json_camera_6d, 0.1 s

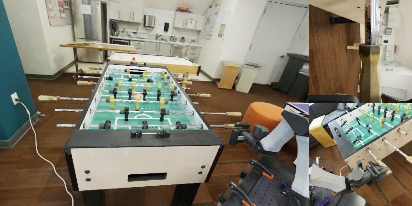R 540 167 971, -25 -28 93, 10 -96 -26, 74. Camera 607, 11 -87 -47
{"arm": {"position": [0.540, 0.167, 0.971], "rotation": [-0.962, -0.029, -0.273, 0.102, -0.961, -0.257], "gripper": 0.074}}

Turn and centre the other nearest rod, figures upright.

{"arm": {"position": [0.545, 0.144, 0.956], "rotation": [-0.964, -0.022, -0.264, 0.063, -0.987, -0.147], "gripper": 0.074}}
